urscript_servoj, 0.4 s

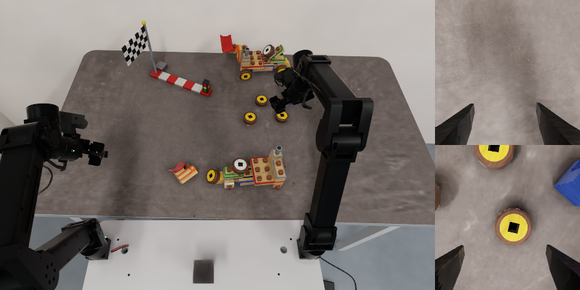R joints 1 122 104 -57 -6 -27, 471 -287 92, 23 10 -97, 46 -89 2, 75. L joints 13 59 55 -61 11 22, 231 322 173, 41 -9 -91, -20 -98 1, 56. Camera -142 -32 836, 52 -1 -86, 0 -100 1
servoj([0.0134, 2.1207, 1.8075, -1.0031, -0.0985, -0.4644]) # right
rq_move(38) # right
servoj([0.2212, 1.0312, 0.9515, -1.0614, 0.1960, 0.3912]) # left
rq_move(93) # left

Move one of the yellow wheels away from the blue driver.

servoj([-0.0108, 2.1519, 1.7780, -0.9440, -0.1191, -0.4935]) # right
rq_move(36) # right
rq_move(91) # left
